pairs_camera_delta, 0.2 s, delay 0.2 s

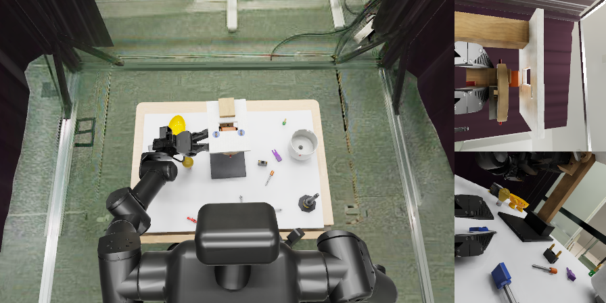R 79 218 1301, -51 -71 49, 59 12 80, 21. L -5 -50 1167, 94 -17 -29, 7 94 -33, 28. Camera 1334, 1 -34 -94

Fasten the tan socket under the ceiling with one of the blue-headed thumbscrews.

R: position x=+12 y=+12 z=-23 grip=+1 | L: position x=+0 y=+0 z=+0 grip=-14
